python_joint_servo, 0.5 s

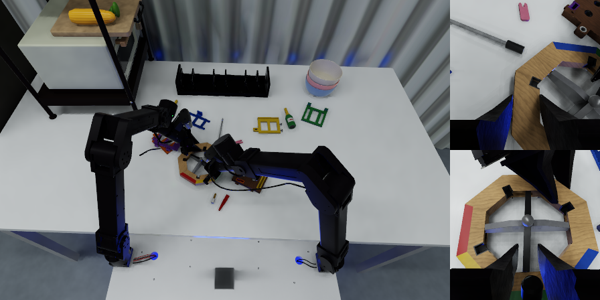R joints 48 112 67 -4 -5 -5, 311 64 38, 37 55 -75, 83 -56 0, 22. L joints -11 119 81 -36 40 54, 399 116 27, 4 -66 -75, -95 -26 17, 31. Camera -171 4 853, 56 1 -83, 2 -100 1
right.servo_j([0.846, 1.953, 1.170, -0.075, -0.092, -0.082])
right.gripper.move(0.022)
left.servo_j([-0.186, 2.083, 1.420, -0.628, 0.691, 0.939])
left.gripper.move(0.031)

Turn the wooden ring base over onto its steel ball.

right.servo_j([0.712, 1.676, 1.098, -0.250, -0.078, -0.086])
right.gripper.move(0.023)
left.servo_j([-0.194, 2.017, 1.440, -0.683, 0.709, 0.989])
left.gripper.move(0.000)
